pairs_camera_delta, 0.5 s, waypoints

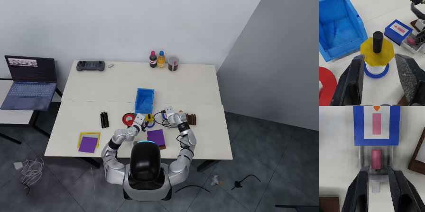R 66 106 1178, -11 17 98, 97 -22 14, 22. L -87 86 1074, 42 -40 81, 86 46 -22, 36. Camera 1129, 2 -48 -88

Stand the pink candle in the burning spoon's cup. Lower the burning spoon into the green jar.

R: position x=+1 y=-4 z=-2 rotation rx=+0.4 ry=-0.2 rz=+0.8 grip=+1 | L: position x=-1 y=-1 z=+0 rotation rx=+0.1 ry=-0.1 rz=-0.2 grip=+1
